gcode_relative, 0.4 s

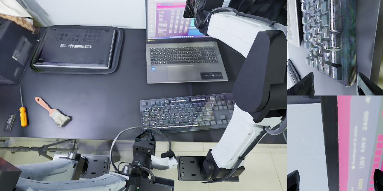R 625 -182 236, 97 2 -25, -25 -1 -97, 85. L 102 -19 50, 78 -23 -58, -60 -2 -80, 51. Camera 49 -1 571, 39 1 -92, 1 -100 0

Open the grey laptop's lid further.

T1 G91 G1 X7.5 Y0.0 Z-1.9 A0.0 B0.0 C0.0 S84.7
T2 G91 G1 X-0.2 Y-0.7 Z-0.4 A0.0 B0.0 C0.0 S50.2
